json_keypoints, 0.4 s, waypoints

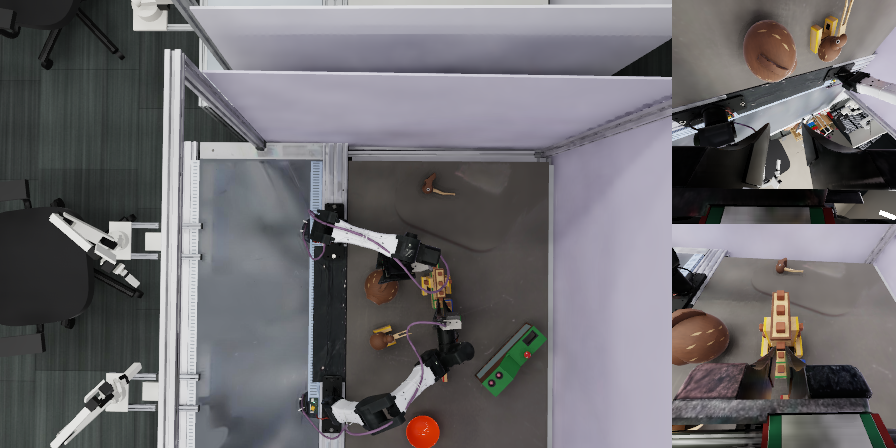R 362 72 117, -7 96 -26, 100 7 1, 13. L 160 170 220, -13 -48 -87, 13 -87 47, 47. Camera 56 289 2009, -3 2 -100, 100 1 -3
{"right": {"points": [370.7, -43.2, 148.9, 345.9, 71.1, 117.2, 378.9, 73.5, 117.4]}, "left": {"points": [175.7, 227.9, 323.8, 164.3, 140.4, 235.7, 155.8, 199.4, 204.1]}}

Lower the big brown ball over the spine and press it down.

{"right": {"points": [370.6, -43.2, 148.8, 352.4, 71.6, 117.1, 372.4, 73.0, 117.3]}, "left": {"points": [223.3, 237.9, 259.2, 200.0, 140.4, 184.9, 160.2, 191.0, 162.4]}}
